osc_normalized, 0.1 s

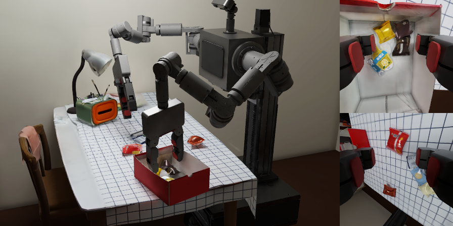R 486 -111 163, -2 59 -81, 2 -81 -59, 106. L 434 289 64, -12 -21 -97, -97 -19 16, 106. Camera 943 1740 851, -32 -88 -34, -94 34 0

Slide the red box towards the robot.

[0.000, 0.000, 0.000, 0.000, 0.000, 0.000, -1.00, -0.069, -0.006, 0.002, -0.001, -0.002, -0.071, -1.00]
